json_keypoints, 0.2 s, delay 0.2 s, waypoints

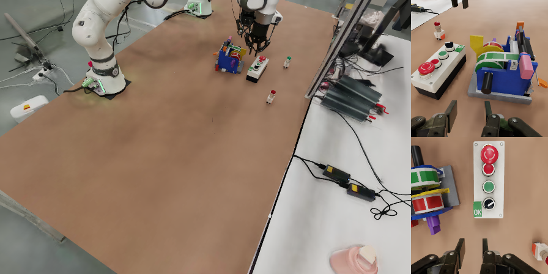R 618 -80 190, -1 4 -100, 100 1 -1, 28. L 486 161 132, 28 -75 -60, -94 -34 -1, 40. Camera 859 -1163 863, -24 55 -80, 88 47 6
{"right": {"points": [619.8, -84.9, 310.2, 594.0, -80.8, 190.6, 642.0, -80.2, 189.9]}, "left": {"points": [452.2, 251.0, 203.3, 457.4, 150.5, 131.4, 514.1, 170.8, 132.3]}}

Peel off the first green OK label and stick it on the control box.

{"right": {"points": [619.6, -85.1, 310.6, 593.8, -81.0, 191.0, 641.9, -80.4, 190.3]}, "left": {"points": [426.9, 250.8, 217.6, 424.8, 147.5, 149.7, 482.2, 164.1, 149.0]}}
